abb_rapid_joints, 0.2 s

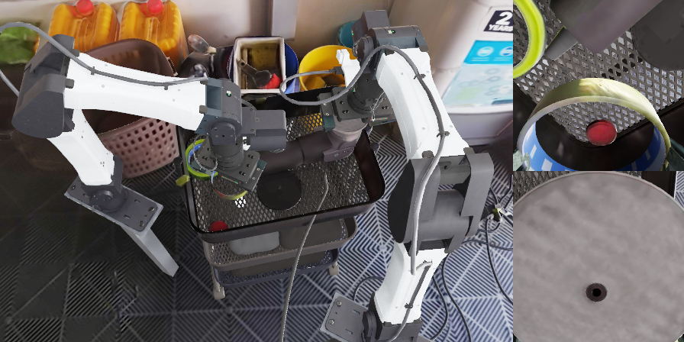R joints 32 112 105 -78 -5 -4, 324 -89 167, 3 12 -99, 60 -80 -8, 96. L joints -60 90 67 -68 0 -63, 130 78 113, -1 1 -100, 5 -100 -1, 81. Camera -160 -132 885, 38 20 -90, 46 -89 0
T_ROB_R: MoveAbsJ [32.3,112.0,105.1,-77.8,-4.9,-4.0], vmax, fine, tool0;
T_ROB_R: g_MoveTo 95.6;
T_ROB_L: MoveAbsJ [-60.3,90.1,67.0,-67.7,0.2,-63.3], vmax, fine, tool0;
T_ROB_L: g_MoveTo 80.9;

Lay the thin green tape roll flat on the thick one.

T_ROB_R: MoveAbsJ [36.5,107.0,97.8,-75.1,-4.2,-0.3], vmax, fine, tool0;
T_ROB_R: g_MoveTo 90.9;
T_ROB_L: MoveAbsJ [-55.7,86.0,66.8,-71.3,0.1,-49.1], vmax, fine, tool0;
T_ROB_L: g_MoveTo 77.5;
